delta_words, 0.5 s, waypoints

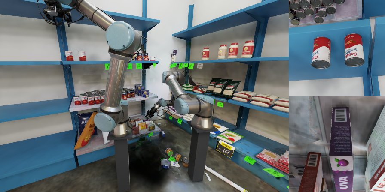R 24 676 1428, -68 69 -24, 39 6 -92, 43. L -545 -257 908, -25 53 81, -96 0 -29, 66. Camera 794, 0 26 97, 100 1 0

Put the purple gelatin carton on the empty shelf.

R left 1 down 43 away 2 ccw 4 tipright 9 close 1 L right 0 open 1
